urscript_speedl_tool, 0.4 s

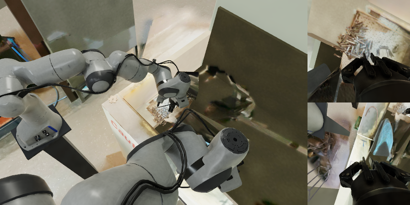R 189 809 180, 0 100 0, 45 0 89, 22. L 104 1185 674, -15 99 1, 35 5 94, 24. Camera 972, 0 85 52, 100 1 0

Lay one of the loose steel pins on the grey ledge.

speedl(in_tool([0.000, 0.000, 0.000, 0.00, 0.00, 0.00]), a=5) # right
rq_move(192) # right
speedl(in_tool([0.000, 0.000, 0.005, 0.00, 0.01, 0.00]), a=5) # left
rq_move(254) # left
